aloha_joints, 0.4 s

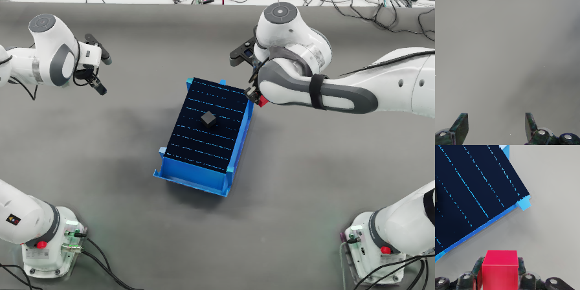R joints 34 -2 13 -123 -1 121 6, 363 -137 273, 2 0 -100, 67 -74 1, 35. L joints -27 0 16 -145 -6 151 41, 475 422 143, 10 -7 -99, -73 -69 -2, 63. Camera -188 -18 1174, 40 1 -92, 2 -100 0
[-0.473, 0.004, 0.283, -2.531, -0.113, 2.638, 0.724, 0.74, 0.587, -0.029, 0.220, -2.151, -0.015, 2.117, 0.105, 0.41]

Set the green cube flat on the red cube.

[-0.400, 0.149, 0.317, -2.380, -0.159, 2.557, 0.883, 0.74, 0.641, 0.124, 0.268, -2.007, -0.047, 2.111, 0.221, 0.00]
